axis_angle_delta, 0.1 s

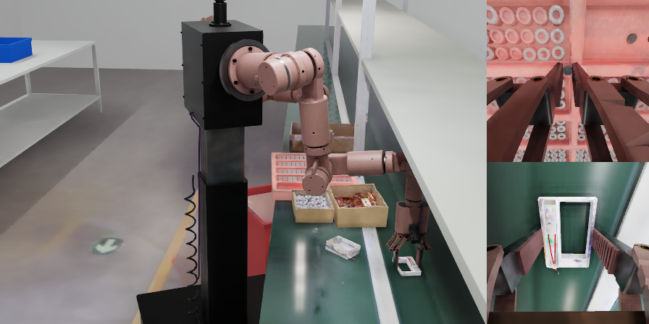R 422 -459 8, 0 0 -100, -97 25 0, 57. L 406 129 50, 0 0 -100, -94 33 0, 11. Base. Camera -451 -1706 849, 28 90 -34, 96 -29 0

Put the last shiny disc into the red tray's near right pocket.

right position: 0.0 0.0 0.0; rotation: 0.07 -0.86 0.51 0.1; gripper: 4.5
left gripper: 0.9
base: 0.0 0.0 0.0
